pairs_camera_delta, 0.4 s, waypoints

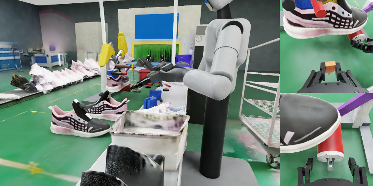R -45 -43 1339, -78 48 41, 34 -24 91, 71. L -18 -47 1136, -67 25 70, 59 -41 70, 20. Camera 328, 1 -97 -25

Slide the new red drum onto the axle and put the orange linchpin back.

R: position x=+53 y=-5 z=-3 rotation rx=-0.9 ry=-11.2 rz=+0.8 grip=+2 | L: position x=+20 y=-42 z=+93 rotation rx=-3.2 ry=-11.3 rz=-1.5 grip=-20
